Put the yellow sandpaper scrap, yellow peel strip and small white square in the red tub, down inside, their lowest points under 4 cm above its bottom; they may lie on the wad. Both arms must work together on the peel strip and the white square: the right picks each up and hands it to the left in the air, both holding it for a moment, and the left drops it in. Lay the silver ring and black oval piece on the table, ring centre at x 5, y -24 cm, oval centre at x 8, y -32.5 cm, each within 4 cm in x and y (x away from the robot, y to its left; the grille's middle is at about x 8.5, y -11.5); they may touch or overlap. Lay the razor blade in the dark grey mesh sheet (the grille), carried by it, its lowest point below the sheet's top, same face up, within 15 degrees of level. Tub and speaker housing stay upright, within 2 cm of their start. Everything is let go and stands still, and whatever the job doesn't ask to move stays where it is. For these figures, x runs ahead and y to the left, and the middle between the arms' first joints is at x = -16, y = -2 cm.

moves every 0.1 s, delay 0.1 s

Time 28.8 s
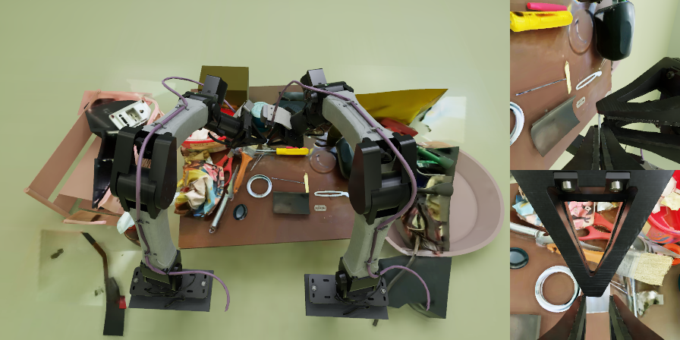C562 R511676362433574502502499600015 L511677362585553499553415498001

hold
hold
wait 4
R499500499500500500515
R499500500500500500515
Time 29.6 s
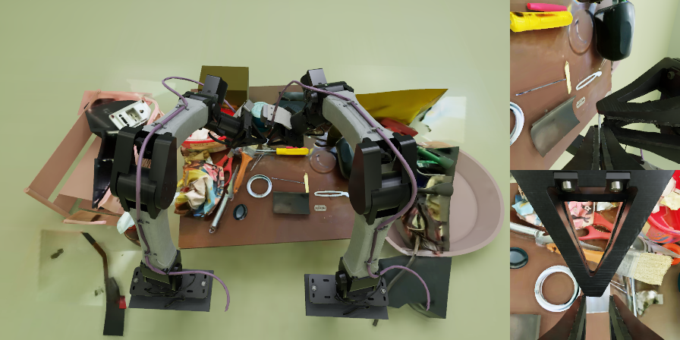C562 R511675362433574503503499600024 L511677362585553499553415498001

R500501500500500500509
R500503500
R500503500
R500503499
R509506499 L492495500
R518508499 L484491500
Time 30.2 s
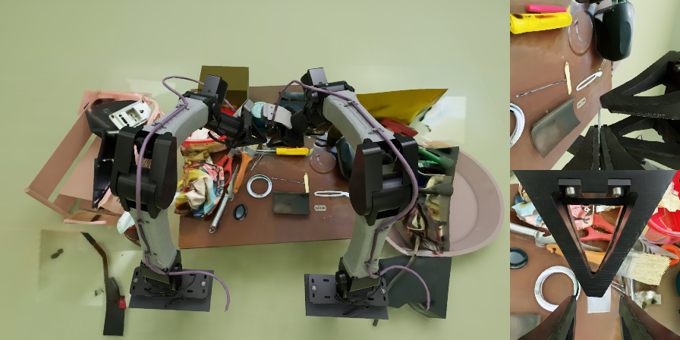C562 R512675362433574503503499600029 L511676362585553499553415497001

R525514497496506497500 L478493505505503506500
R528517495494511495500 L473498510510507512500
R525520490490519490500 L472508515517512520500
R524521490487527486500 L471517517521516526500
